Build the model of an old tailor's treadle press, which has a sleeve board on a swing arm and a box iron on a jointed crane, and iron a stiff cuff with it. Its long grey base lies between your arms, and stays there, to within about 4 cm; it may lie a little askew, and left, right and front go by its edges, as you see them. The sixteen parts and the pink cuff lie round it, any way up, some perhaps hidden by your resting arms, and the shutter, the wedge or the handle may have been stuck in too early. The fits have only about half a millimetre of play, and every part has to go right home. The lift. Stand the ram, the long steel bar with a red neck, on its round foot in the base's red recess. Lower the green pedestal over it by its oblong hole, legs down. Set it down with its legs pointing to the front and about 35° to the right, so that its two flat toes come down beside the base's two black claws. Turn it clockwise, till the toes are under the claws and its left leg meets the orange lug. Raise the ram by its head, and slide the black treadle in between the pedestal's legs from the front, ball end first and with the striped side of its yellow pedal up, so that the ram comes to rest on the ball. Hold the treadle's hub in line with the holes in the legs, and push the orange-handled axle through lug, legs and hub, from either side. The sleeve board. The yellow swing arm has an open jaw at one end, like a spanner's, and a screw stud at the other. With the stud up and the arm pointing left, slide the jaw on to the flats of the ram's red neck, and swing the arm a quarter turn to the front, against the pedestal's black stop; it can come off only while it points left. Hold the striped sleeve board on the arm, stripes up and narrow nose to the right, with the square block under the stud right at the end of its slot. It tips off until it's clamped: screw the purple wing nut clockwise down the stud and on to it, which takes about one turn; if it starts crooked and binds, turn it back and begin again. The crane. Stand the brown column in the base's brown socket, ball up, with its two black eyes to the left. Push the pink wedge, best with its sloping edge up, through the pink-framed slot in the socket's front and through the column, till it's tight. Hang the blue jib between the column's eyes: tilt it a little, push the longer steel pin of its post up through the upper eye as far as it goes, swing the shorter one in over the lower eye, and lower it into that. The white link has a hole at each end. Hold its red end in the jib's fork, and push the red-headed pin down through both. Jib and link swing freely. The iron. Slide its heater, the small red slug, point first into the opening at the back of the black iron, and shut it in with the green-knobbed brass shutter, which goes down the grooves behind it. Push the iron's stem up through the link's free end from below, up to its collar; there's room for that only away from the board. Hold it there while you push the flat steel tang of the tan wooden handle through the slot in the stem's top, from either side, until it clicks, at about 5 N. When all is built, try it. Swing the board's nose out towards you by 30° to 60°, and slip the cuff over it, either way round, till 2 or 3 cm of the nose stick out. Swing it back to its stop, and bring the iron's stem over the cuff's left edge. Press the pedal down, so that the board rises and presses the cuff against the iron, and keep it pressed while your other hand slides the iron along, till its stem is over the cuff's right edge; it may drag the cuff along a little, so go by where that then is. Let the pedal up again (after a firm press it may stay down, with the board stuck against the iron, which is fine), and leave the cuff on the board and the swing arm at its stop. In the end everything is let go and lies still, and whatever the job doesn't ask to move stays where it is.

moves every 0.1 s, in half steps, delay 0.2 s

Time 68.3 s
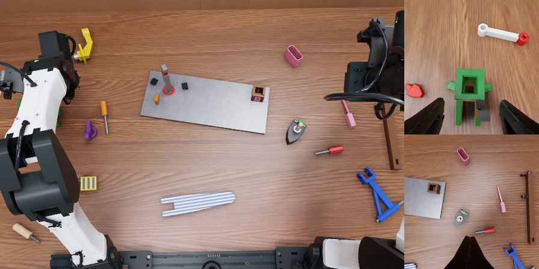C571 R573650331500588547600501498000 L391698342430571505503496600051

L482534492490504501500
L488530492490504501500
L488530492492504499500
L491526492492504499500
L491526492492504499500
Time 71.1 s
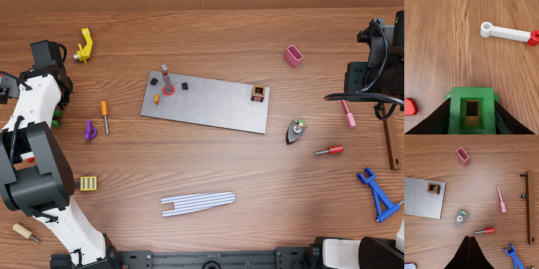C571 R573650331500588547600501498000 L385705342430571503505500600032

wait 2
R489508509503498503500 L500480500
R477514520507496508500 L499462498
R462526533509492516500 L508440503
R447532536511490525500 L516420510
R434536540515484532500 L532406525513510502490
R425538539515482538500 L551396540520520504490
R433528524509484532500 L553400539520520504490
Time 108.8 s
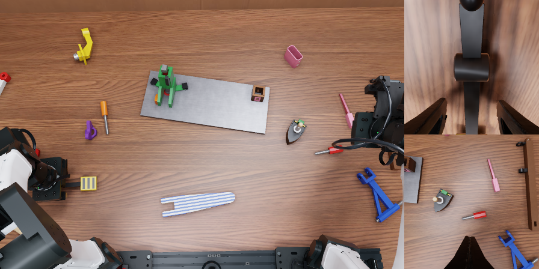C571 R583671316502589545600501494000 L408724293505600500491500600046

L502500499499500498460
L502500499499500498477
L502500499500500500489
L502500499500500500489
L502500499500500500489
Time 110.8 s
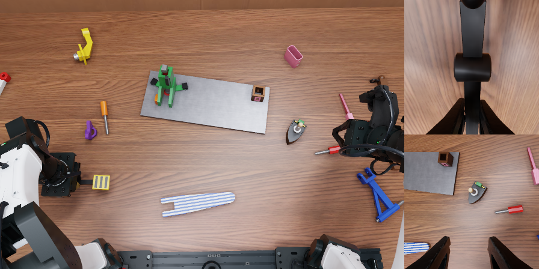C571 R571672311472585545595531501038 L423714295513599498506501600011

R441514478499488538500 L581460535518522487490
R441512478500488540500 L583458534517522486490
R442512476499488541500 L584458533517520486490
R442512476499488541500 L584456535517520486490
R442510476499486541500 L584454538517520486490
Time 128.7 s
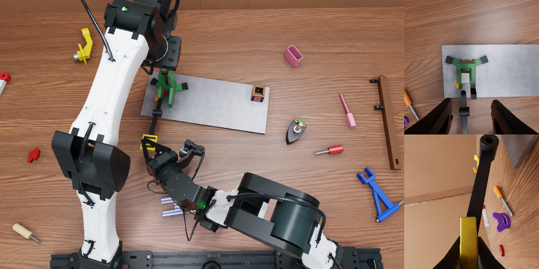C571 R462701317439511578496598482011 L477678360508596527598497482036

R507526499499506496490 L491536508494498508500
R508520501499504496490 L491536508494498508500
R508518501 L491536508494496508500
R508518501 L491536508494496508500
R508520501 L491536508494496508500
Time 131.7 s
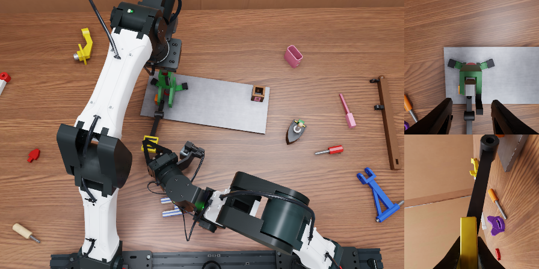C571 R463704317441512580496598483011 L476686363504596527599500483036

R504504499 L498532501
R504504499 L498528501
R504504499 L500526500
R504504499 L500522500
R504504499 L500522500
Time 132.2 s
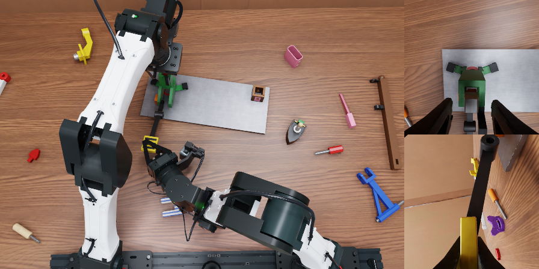C571 R463704317441512580496598483011 L476691364504596526599501483036

L500522503
L500522500
L499518498
L499512496
L500508497
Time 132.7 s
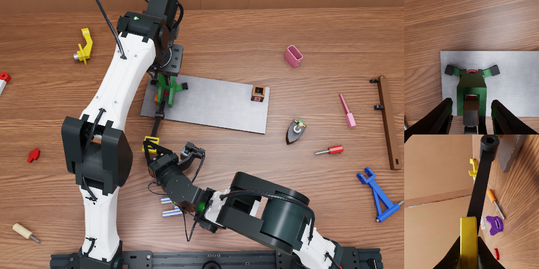C571 R463705317441512580496598482011 L476694365504596526599501483036

L499508498
L499508498
L499508498
L500508497
L500508497
L500506497
L500506497
L500504497
L500504497
L499504498
L500504497
L500504497
L500504497
L500504497
L500504497
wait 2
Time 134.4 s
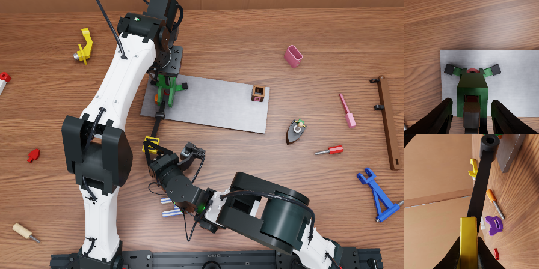C571 R463705317441512580497598482011 L476695365503597525599501484036

hold
L501500502500500500464
L501500502500500500464
L501500502500500500487
L501500502500500500487
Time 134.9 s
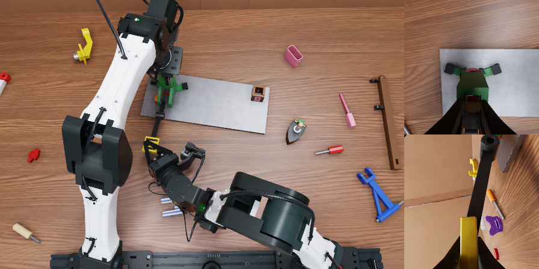C571 R463705317441512580497598482011 L476695364503597525599501484014

L501500502500500500487
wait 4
R501508507 L500492500
R502516514 L498486501
R502520511500500497490 L498484501
R502526517 L500478500
R500518518500502500490 L500472500
R497518518 L500466500
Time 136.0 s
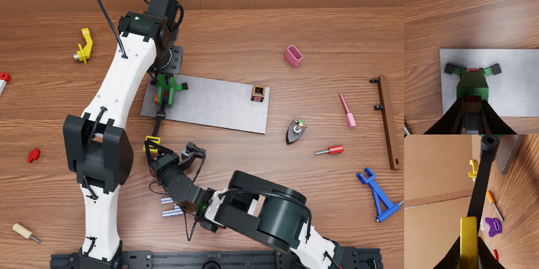C571 R464706318441512580497598483011 L476695365503597524599501484014

R496514517 L500460500
R493510519 L500454500506500498490
R492506521 L500450500507500499490
R492504521 L500454503509500498490
R492500515 L501460507509500498490
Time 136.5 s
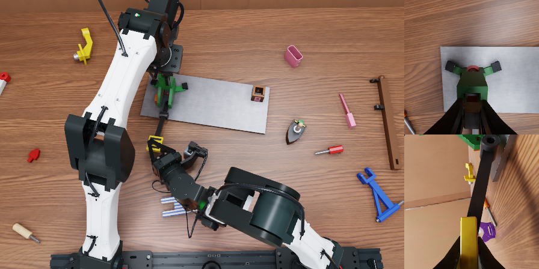C571 R465710320442513580497598482011 L475694364502598521599501484014

R491496511 L502462506509500498490
R491496511 L501462504509500498490
R491496511 L501464504509500498490
R491496511 L501464504509500498490
R491496511 L501464504509500498490
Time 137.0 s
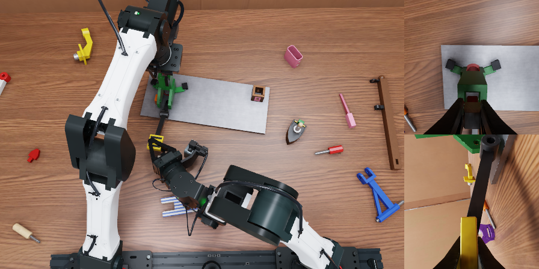C571 R465710320442513580497598482011 L475693364502598521599501484014

R492498507 L501464504509500498490
R495500504 L501464504509500498490
L501468504509500498490
L500474503507500499490
L500478503507500499490
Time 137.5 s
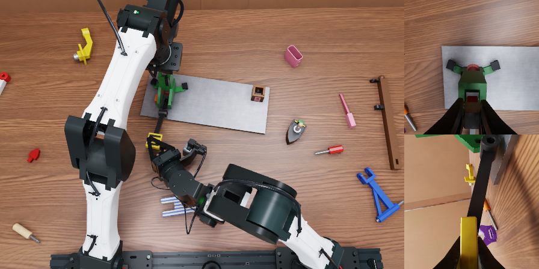C571 R464710321442512580496598483011 L475692364502597522599501484014

L500478503507500499490
L498478501507500499490
L498478501507500499490
L498478501507500499490
L498478501507500499490
L498478501507500499490
L499478498
L499480496
L499484496
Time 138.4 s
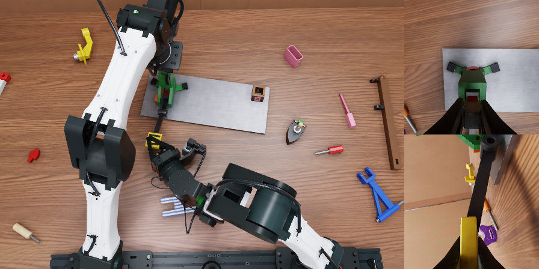C571 R464710321442512580496598483011 L476691365503597524599501484014

L499488496
L499492496
L499492496
L499492496
L499492496
R501500504 L499492496
R502498511 L497492497
R504500510 L497492497
R502500511500498500490 L499494496
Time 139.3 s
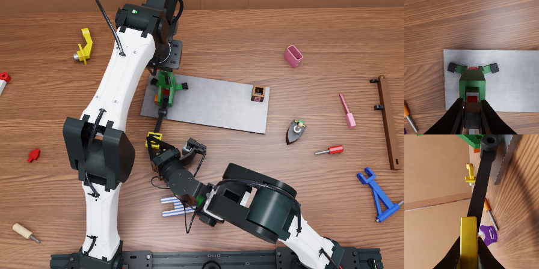C571 R464710322442512580496598483011 L476690365503597525599501484014

R501500510 L499494496
R501500507 L499494496
L499494496
L499496496
L497496497
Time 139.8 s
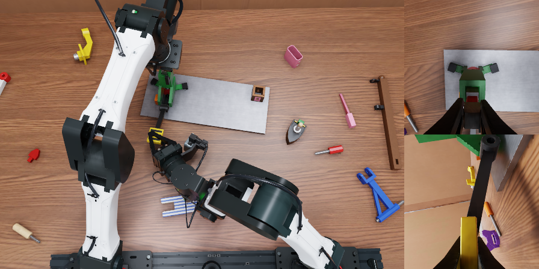C571 R465710325442511580495598483011 L475690365503597525599501484014

L497496497
L499496496
L499496496
L499496496
L497496497
L499496496
L499496496
L499496496
L499496496
L497496497
L499498498
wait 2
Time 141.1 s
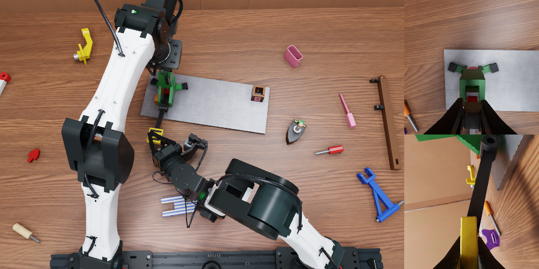C571 R465710324441511580496598483011 L475689365503597525599501484014

R501502502500498497490
R504502505
R504500507
R504498510
R504498510
R502496511
R502496514
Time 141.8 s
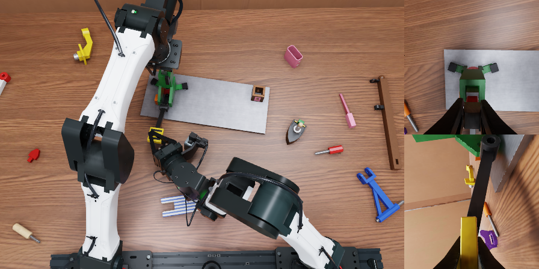C571 R465710325440513579497598482011 L475689365503597525599501484014

R502494520
R503494519
R503496519
R502496520
R502496517
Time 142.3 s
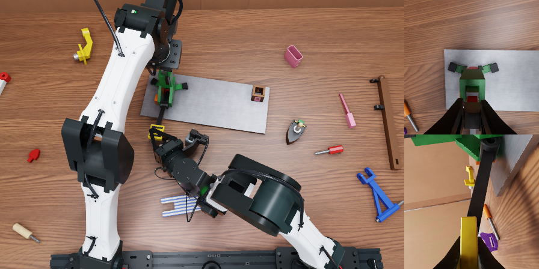C571 R465710327440513579498598482011 L475689365503597525599501485014

R502498517
R502500517
R500500516
R501502510
R501502507
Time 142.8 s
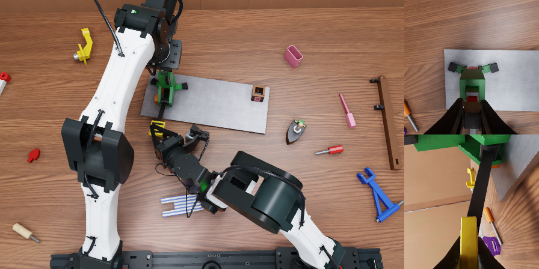C571 R466709330440512579497598483011 L475689365503597525599501485014

R500502506
R500502506
R500502506
R500502506
R500502506
R501502504
R501502504
R501502504
R501502504
R500502503
hold
R501502504
R500502503
R500502503
hold
hold
R500502503
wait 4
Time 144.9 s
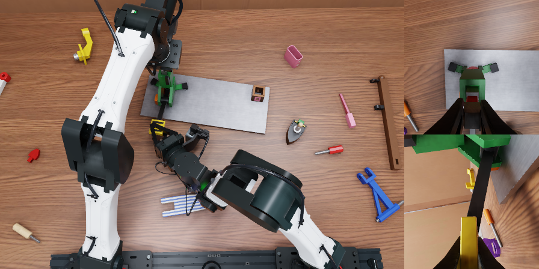C571 R466710331440512579497598482011 L475689365503597525599501485014

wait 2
R501496502496500501490 L499508498
R501492502490500501490 L500512497
R501488502490500504490 L502514499
R503478503485500508490 L500518500
R505476503482500510490 L500522500496500501490
R507472505479498513490 L500520500
R507474505479498513490 L500516500
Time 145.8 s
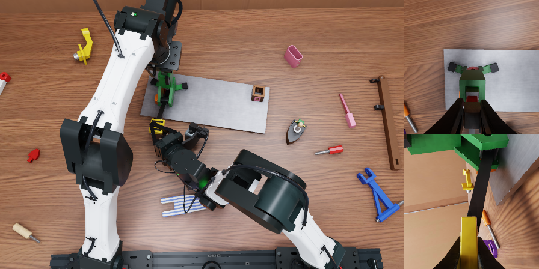C571 R466710331440518578500597478011 L475690364503596526599501485014

R505478503484500512490 L500516500
R503484500488500511490 L500516500
R503488497491500508490 L500516500
R503490497492500507490 L500516500
R505492496492500507490 L500516500
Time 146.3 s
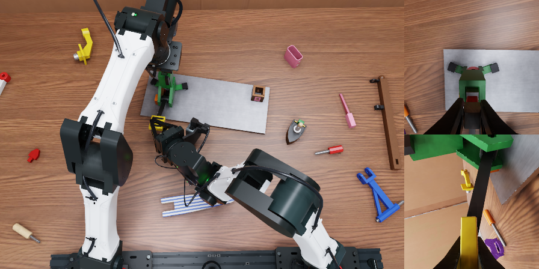C571 R466708333440522577498596472011 L475690364503597526599501485014

R505492496494500508490 L500514500
R505492496494500508490 L500514500
R505492496492500507490 L500514500
R503492495492500507490 L500514500
R503492495492500507490 L500514500
R503492495492500507490 L500514500
R503492495492500507490 L500514500
R503492495494500505490 L500514500
R503492495494500505490 L500514500
R503492495494500505490 L500514500
R503492495494500505490 L500514500
R503492495494500505490 L500514500
R505494496495500507490 L500514500
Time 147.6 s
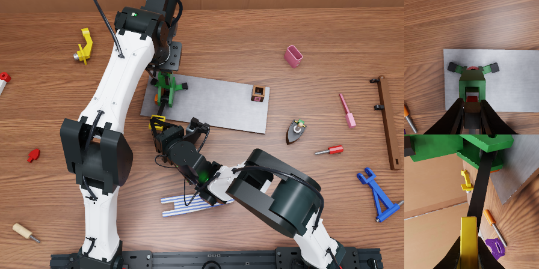C571 R466707333440522577497596471011 L475690364503597526599501485014

R503496495 L500512500
R503498495 L500512500
R503500495 L500512500
R503500495 L500512500
R503500495 L500512500
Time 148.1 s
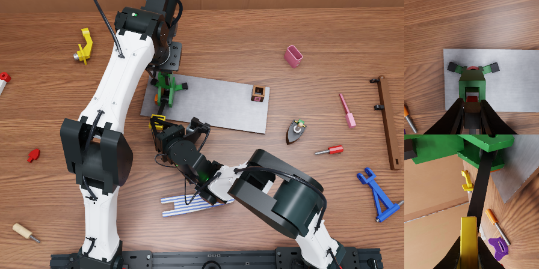C571 R466706333440522577495595469011 L475691364503597526599501485014

R503500495 L500512500
R502500493 L503510500
R503502495 L501510502
R502502496 L500508500
R502502496 L500508500
R502502496 L500506500498500501536
R502502496 L500504500498500501536
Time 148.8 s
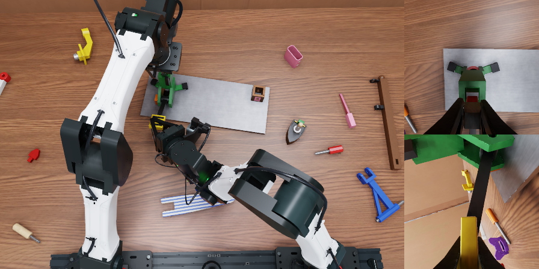C571 R466706333440522577494595469011 L475691364503597526599501485014

R502502496 L500504500500500500524
R502502496 L502504499
R502502496 L502492496
R502502496 L503476495
L503460492
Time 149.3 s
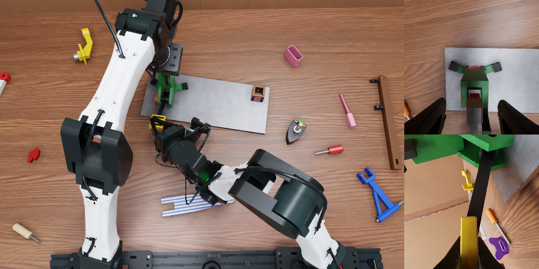C571 R466706333440522577494595469011 L475692364502597525599502485048

L503444495
L499434496506500495500
L492434494506500495500
L474450491498492494500
L454464490492486494500
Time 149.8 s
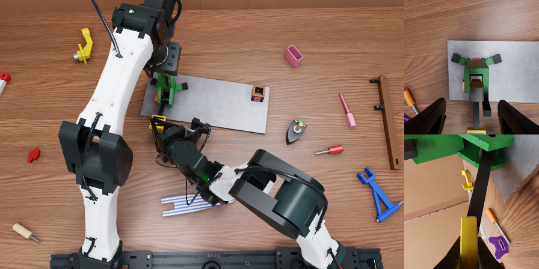C571 R466706332439522576494595469011 L474686361500598522599503485048

L438492493488482492500
L434526494482480492500
L444540491479484492500
L450554485475484493500
L450564483472484492500
